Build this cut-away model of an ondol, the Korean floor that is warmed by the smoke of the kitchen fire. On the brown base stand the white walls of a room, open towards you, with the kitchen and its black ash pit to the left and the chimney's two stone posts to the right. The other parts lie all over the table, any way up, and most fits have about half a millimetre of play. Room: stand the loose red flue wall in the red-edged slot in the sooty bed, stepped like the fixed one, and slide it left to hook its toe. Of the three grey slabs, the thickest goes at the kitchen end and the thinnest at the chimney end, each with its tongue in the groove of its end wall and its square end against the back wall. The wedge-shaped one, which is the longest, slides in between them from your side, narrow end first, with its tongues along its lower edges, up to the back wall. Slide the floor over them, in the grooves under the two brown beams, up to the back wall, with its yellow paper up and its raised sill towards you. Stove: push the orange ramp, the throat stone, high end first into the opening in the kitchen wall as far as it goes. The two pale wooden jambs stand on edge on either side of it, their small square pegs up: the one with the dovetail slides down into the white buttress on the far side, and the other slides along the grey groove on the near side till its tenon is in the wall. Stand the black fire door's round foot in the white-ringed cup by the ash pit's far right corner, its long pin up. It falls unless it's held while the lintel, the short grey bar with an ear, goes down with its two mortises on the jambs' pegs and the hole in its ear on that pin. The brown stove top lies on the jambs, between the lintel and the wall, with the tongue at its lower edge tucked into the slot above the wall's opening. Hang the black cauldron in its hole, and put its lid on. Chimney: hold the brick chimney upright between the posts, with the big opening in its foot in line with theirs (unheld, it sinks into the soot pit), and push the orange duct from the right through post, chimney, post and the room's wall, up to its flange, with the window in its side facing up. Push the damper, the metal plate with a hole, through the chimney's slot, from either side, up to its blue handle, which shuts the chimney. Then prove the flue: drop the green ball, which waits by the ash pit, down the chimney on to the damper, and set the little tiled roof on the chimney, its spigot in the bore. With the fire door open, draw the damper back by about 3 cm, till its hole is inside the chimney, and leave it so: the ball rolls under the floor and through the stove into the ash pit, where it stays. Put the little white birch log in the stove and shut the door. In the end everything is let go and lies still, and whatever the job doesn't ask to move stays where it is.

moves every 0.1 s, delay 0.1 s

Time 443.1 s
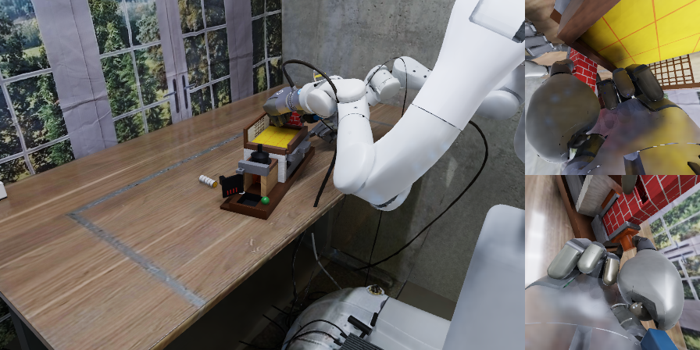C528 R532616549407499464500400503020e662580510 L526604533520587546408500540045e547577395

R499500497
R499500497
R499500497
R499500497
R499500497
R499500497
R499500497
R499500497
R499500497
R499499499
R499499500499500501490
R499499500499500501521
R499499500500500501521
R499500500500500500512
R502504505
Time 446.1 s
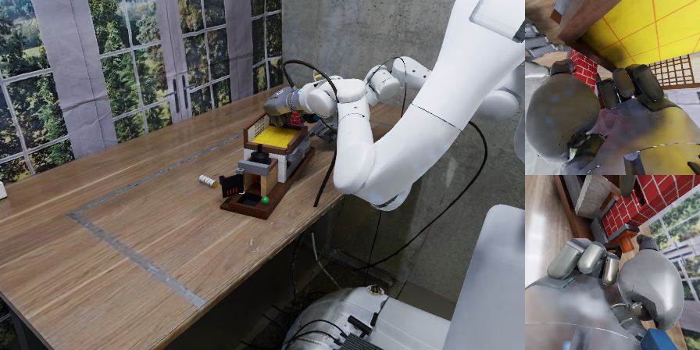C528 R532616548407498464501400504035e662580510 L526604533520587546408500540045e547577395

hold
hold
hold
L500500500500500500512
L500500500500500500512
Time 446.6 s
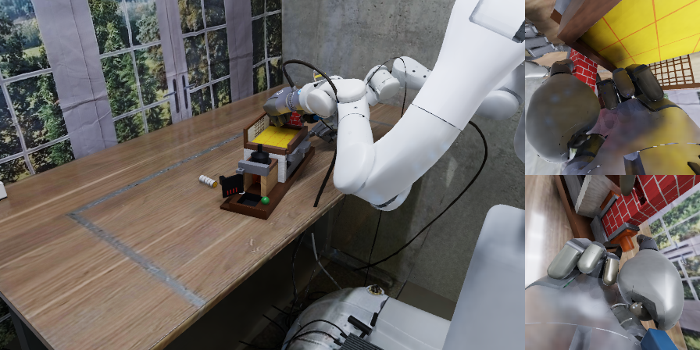C528 R532616549407498464501400504035e662580510 L526604533520587546408500540049e547577395

L500500500500500500505
hold
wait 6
R503500501 L500497499
R506500502 L499495497
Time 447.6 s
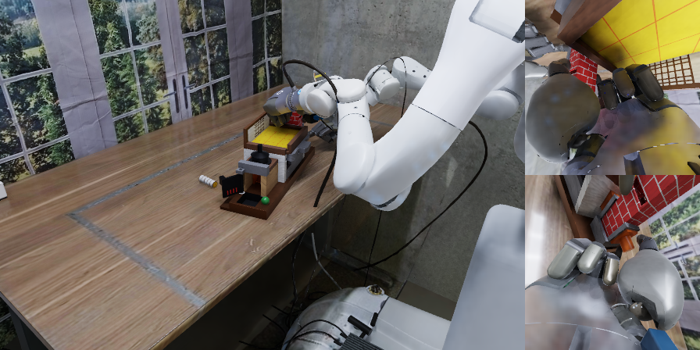C528 R532616549407498464501400503035e663579510 L526604533520587546408500540054e547577395

R511501503 L497489495
R514502504 L494486493
R519502506 L492480491
R522502507 L491476490
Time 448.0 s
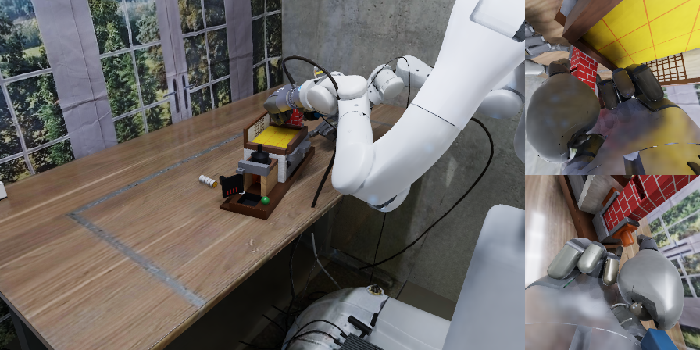C528 R537616551407498464501400503035e666578512 L526601530521587545409501541054e545576393

R523500506505495498500 L491470489502505501500
R521498505510489496500 L491467488504511501500
R520496505513486495500 L489470488505514501500
R518496503513486495500 L489476489505515501500
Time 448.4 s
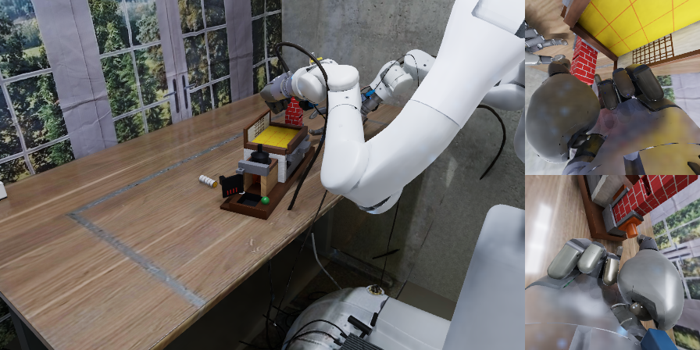C528 R546615554412507453497400491035e672573517 L526590527528585545416500554054e540572386

R517496499513486495500 L491485490504515501507
R517498497513486494500 L490490491504515501507
R518500496513486494500 L490492493505515500507
R518500495513486495500 L490493494505515500505
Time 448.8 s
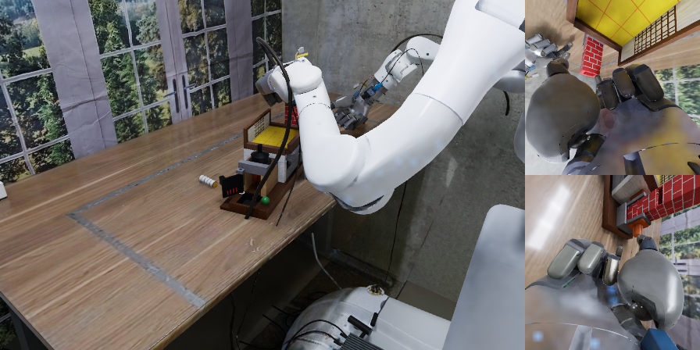C528 R552613554424523440493404471035e678563526 L526586523541581542431497573062e534567380

R518500494513486495500 L491495495504515501506
R518500494512486494500 L492496495504515501505
R517500493512486494500 L492496495504516500500
R517499494513486495500 L494497496504516500500
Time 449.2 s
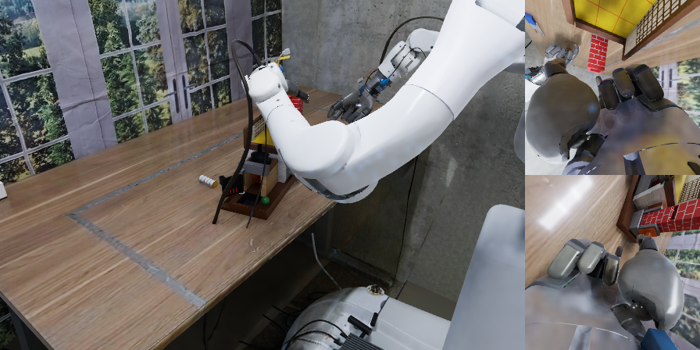C528 R559613554439541432493412453035e682552532 L526584521551578536451492587067e528562383

R518500492513485495500 L494494497504516500500
R518501492512485495500 L496492497504516500500
R518501492512486495500 L495494499502509501500
R518501492512486495500 L495497502
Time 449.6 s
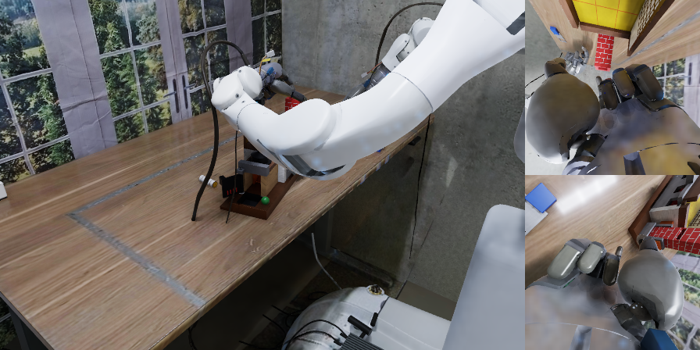C528 R566612552456558431499423436035e686541536 L525582519557577529469488594067e524558390

R518500491512486494500 L498499501
R519500491513486494500
R518500491513486495500e509491497
R519502489512485495500e509497494
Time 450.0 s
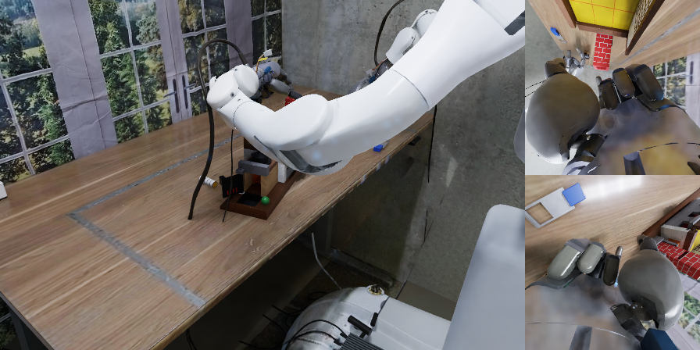C528 R573611551475574438507437422035e689532538 L525582519557577529469488594067e523557392

R518502488510486495500
R517501489511486495500
R517501490512486495500
R518502488511486494500e509498494
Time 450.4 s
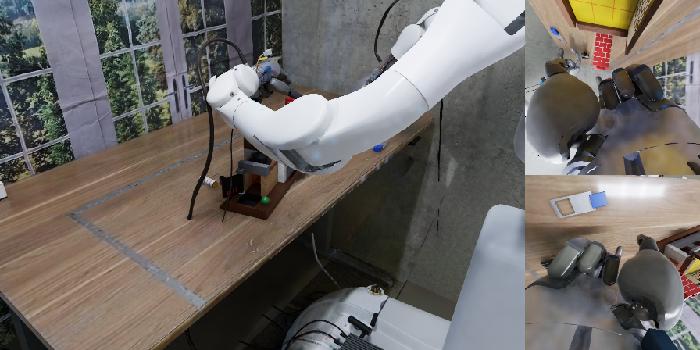C528 R579611549492586449519451415035e692529536 L524582519557577529469488594067e523557392

R519503488511486494500e510501493
R517503488511487495500
R517503488511486495496
R518504488511486494500
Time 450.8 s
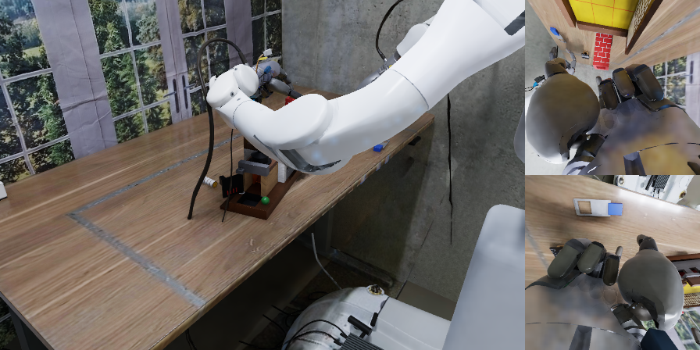C528 R586611547507594466533466412035e695527534 L524582519557577529469488594067e523557392

R518505488511486494500e510499493
R517505487511486494500e511501492
R517506487510486495500
R517507488510486494500
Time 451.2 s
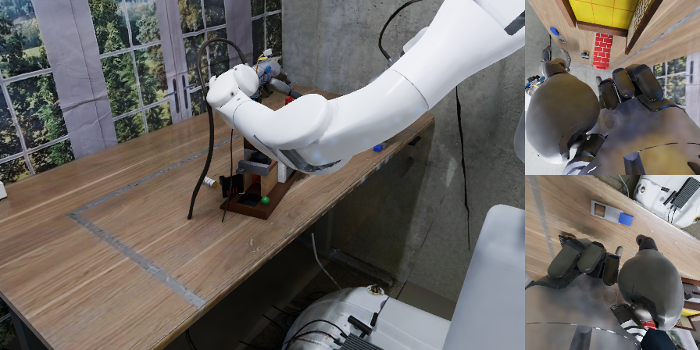C528 R591611545519597488549480415033e698525532 L524582519557577529469488594067e523557392

R517508489510487494500
R515507489511486494500
R515508489511486494500e507501494
R514510489511486493500e507503494
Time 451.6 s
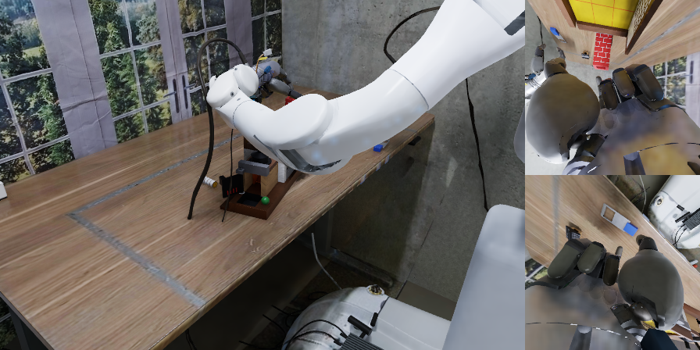C528 R596612544526596511564491423033e700523531 L524582519557577529469488594067e523557392

R514512489510487494500
R511511491510486494500
R510514491510486493500
R509515493510488494500
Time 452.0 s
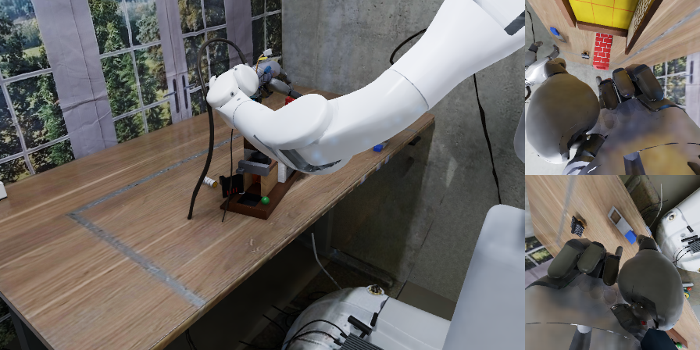C528 R599615543529590533577498436033e701524530 L524582519557577529469488594067e523557392

R508513494506492496500e503509496
R507512495503495496500e506513494
R501509499504495497500
R498508500505494498500
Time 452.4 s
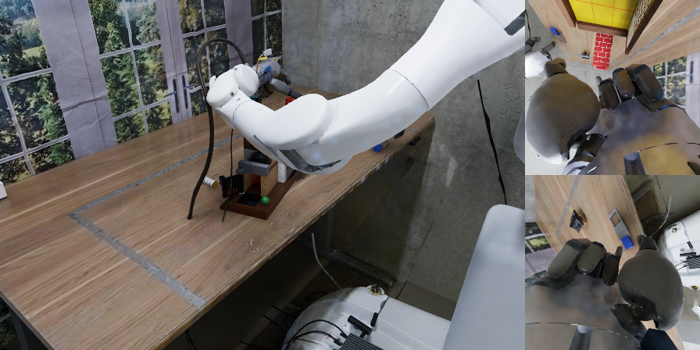C528 R601619542530585544583500444033e700525530 L524582519557577529469488594067e523557392

R501510499505494497500e498507500
R501509499504495498500e503511496
R501506498
R501502499
